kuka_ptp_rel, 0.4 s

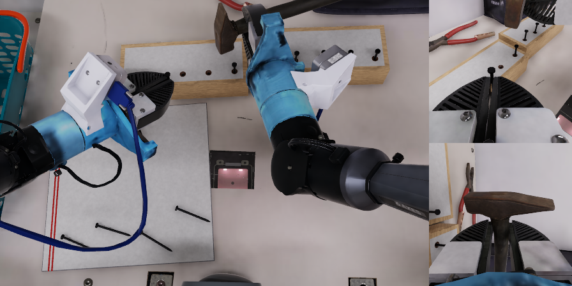R joints 52 105 -49 52 -48 63, 400 7 147, 94 26 -22, 23 -1 97, 20. L joints -1 88 -24 63 -46 -31, 333 132 92, 64 -64 -42, -71 -71 0, 2. Camera 1 -1 708, 37 8 -93, 4 -100 -7

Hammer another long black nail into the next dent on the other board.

R: GRIP(0.0)
L: PTP_REL {A1 -0.09, A2 0.06, A3 -0.09, A4 -0.11, A5 -0.04, A6 0.05}
L: GRIP(0.0)
